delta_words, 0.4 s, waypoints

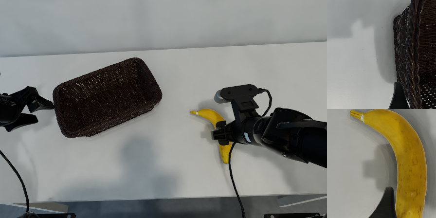R 157 482 224, -6 90 43, 99 0 15, 61. L -333 429 260, 28 87 41, 81 -44 38, 55. Camera 569, -4 86 52, 100 4 0

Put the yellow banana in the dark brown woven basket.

R left 7 down 67 away 33 tipaway 0 close 1 L right 0 tipaway 0 close 1
